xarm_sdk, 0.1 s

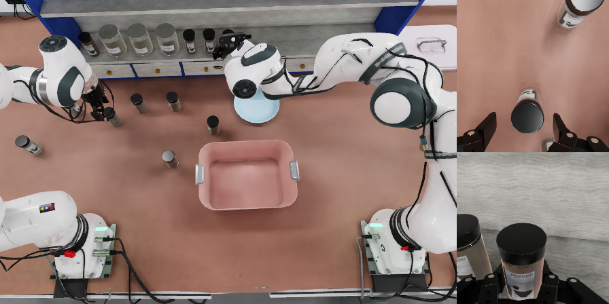R 683 23 159, 88 14 -45, 16 -99 0, 44. L 432 479 106, -1 2 -100, 99 14 -1, 72. Camera -88 27 1045, 35 0 -94, -1 -100 -1
right.set_servo_cartesian([683.4, 23.4, 158.5, 179.8, -62.9, 9.4])
right.set_gripper_position(417)
left.set_servo_cartesian([431.9, 479.0, 105.8, -179.5, -1.5, 98.1])
left.set_gripper_position(688)

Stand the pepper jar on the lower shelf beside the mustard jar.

right.set_servo_cartesian([683.4, 23.4, 158.5, 179.7, -62.9, 9.5])
right.set_gripper_position(38)
left.set_servo_cartesian([432.9, 474.3, 105.8, -180.1, 0.3, 114.1])
left.set_gripper_position(686)
